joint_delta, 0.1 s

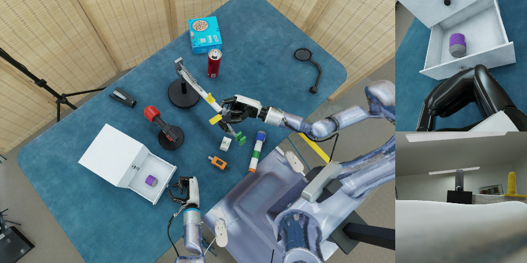R joints 21 -110 33 -102 -63 45 16, 389 15 210, 14 89 44, 98 -8 -15, 33, tips -23 93 114, -43 118 139, -31 76 72, -48 78 65, -63 79 55. L joints -4 -79 -28 -95 129 17 90, 338 310 37, 57 57 -59, 29 -82 -50, 21, tips 9 96 111, 30 113 138, 29 79 84, 44 75 72, 59 76 62. Camera 242 261 920, 22 -19 -96, -65 -76 0

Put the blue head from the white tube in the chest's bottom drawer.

R478532496501456479547507t500500500i500500500 L500500500500500500500507t500500499i500500500m500500500
